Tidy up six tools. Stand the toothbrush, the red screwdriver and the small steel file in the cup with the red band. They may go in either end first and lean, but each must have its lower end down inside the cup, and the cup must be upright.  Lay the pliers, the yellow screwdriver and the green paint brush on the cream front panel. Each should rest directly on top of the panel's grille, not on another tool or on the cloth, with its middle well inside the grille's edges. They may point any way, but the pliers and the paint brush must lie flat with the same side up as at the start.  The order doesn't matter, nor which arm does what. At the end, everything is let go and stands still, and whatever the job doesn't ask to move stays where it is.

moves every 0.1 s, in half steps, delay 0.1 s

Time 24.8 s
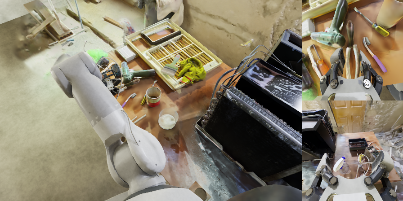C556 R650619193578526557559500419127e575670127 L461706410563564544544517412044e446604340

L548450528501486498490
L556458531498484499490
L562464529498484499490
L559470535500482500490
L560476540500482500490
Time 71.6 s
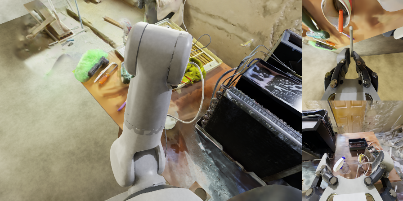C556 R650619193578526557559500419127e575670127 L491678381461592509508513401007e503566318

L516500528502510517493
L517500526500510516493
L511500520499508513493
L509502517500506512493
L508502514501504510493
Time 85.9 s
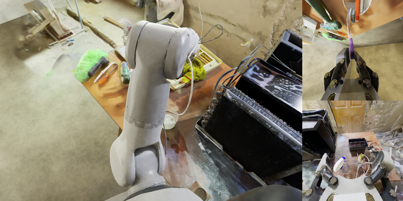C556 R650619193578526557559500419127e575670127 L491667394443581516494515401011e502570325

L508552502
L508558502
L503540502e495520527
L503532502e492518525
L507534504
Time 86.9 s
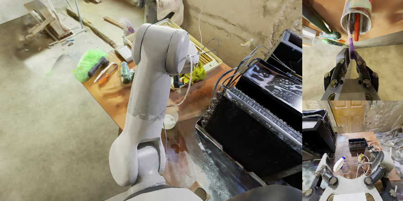C556 R650619193578526557559500419127e575670127 L494684395443581516494515401011e504578335

L502514501
L502512501
L501512503
L501512503
L501512503
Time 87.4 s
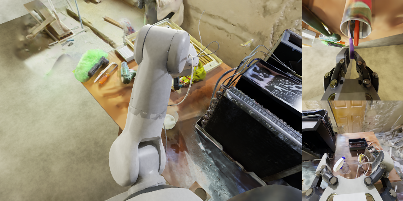C556 R650619193578526557559500419127e575670127 L494688395443581516494515401011e505579336

L500508500
hold
hold
hold
hold
L500502500500500500514
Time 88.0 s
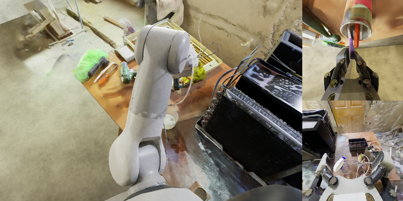C556 R650619193578526557559500419127e575670127 L494689395443581516494515401011e505580337

L500502500500500500510
L506482501498500499507
L512464500499500497500
L519440504502500492500
L522424502502502489500
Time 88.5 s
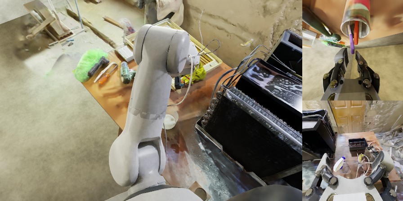C556 R650619193578526557559500419127e575670127 L496685395445582515494514401020e504578335

L524420503501502487528
L524422503501500487528
L519432504503500488517e457478479
L516442505502502489500e454484484
L512472500500502493500
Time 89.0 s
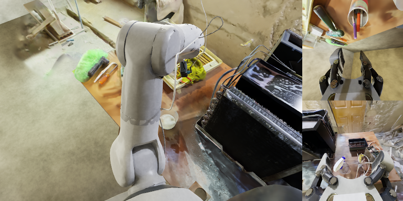C556 R650619193578526557559500419127e575670127 L501667395453587516494515401048e497571328

L506490501
hold
hold
hold
hold
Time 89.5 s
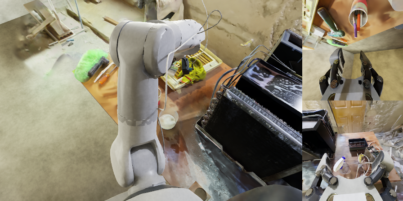C556 R650619193578526557559500419127e575670127 L502664395455588516494515401048e494570327

hold
hold
hold
hold
hold
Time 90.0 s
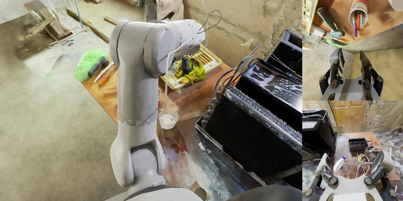C556 R650619193578526557559500419127e575670127 L502664395455588516494515401048e494570327

hold
hold
hold
hold
hold
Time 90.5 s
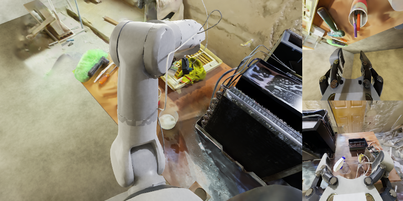C556 R650619193578526557559500419127e575670127 L502664395455588516494515401048e494570327

done
